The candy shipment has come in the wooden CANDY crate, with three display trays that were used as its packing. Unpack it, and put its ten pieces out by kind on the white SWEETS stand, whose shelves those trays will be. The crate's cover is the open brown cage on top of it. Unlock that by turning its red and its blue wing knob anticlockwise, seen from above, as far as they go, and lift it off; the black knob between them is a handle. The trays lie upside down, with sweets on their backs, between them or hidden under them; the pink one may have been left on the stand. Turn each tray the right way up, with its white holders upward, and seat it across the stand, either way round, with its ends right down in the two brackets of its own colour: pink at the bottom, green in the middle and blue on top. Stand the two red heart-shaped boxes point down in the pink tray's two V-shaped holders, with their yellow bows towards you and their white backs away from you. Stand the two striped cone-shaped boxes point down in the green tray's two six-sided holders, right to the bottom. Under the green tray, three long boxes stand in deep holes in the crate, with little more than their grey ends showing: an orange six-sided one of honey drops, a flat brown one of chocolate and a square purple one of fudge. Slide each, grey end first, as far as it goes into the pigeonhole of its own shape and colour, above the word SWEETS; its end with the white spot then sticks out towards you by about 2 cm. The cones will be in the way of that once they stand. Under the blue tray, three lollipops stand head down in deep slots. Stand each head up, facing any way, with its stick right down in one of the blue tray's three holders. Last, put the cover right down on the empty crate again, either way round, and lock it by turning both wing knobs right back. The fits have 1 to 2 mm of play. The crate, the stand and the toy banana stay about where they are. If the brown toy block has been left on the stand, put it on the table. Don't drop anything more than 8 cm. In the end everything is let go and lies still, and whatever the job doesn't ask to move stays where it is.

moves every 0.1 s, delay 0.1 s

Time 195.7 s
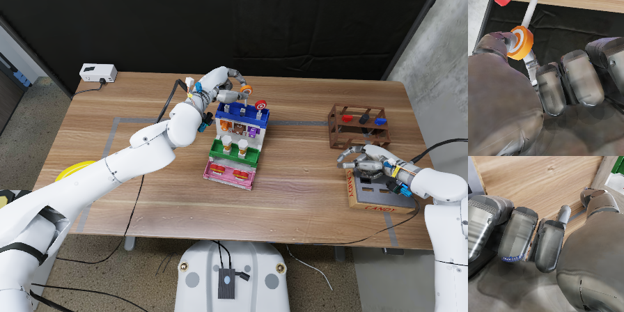C563 R589678333430571497457454422020e602640210 L507640378569571517476500597008e403616270

R554519477501500474500 L500513502e504509498
R555515477501499475500 L499509500
R556510478501499475500 L500504499
R558507478501499475500 L500503499
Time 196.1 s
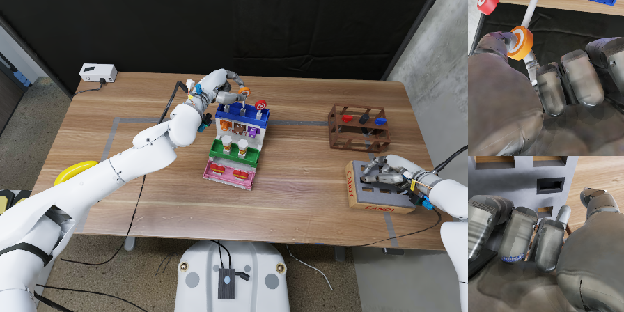C563 R611683325460592498444474421020e607634201 L508643378569571517476500597008e404617270

R556501478502499475500
R555497478502499475500
R545495481501499480500
R537495484500500484500
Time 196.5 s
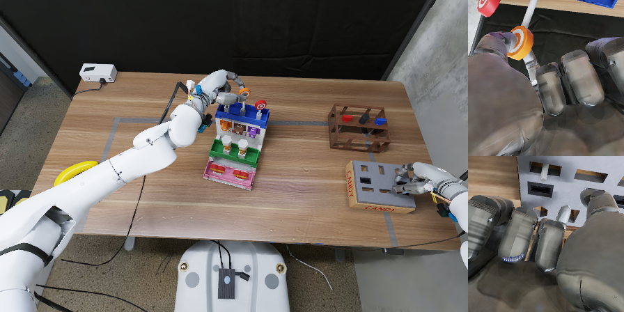C563 R632681318493600500441496420020e610628193 L508643378569571516476500597008e404617270

R520498491500500491500
R506500496
R500501498
hold
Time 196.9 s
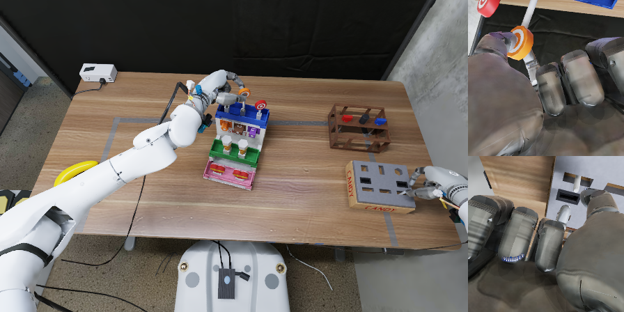C563 R637680315501600500440501420020e611627189 L508644378569571516476500597008e404617270

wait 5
R500506498 L499503499501500501495
R499512496501500500500 L499505498
R499519496 L499506498
R499523496 L499506499
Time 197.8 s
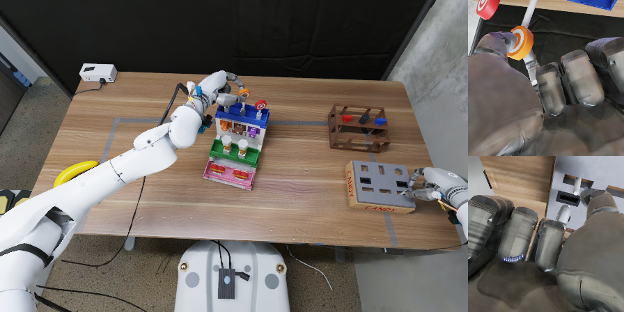C563 R637684315501600502441502420020e610627189 L508645378568571517476500597008e404618270

R500518498 L499506500
R500512499 L498506500
R500505500500500500493 L499506500
R500502500500500500493 L500506501
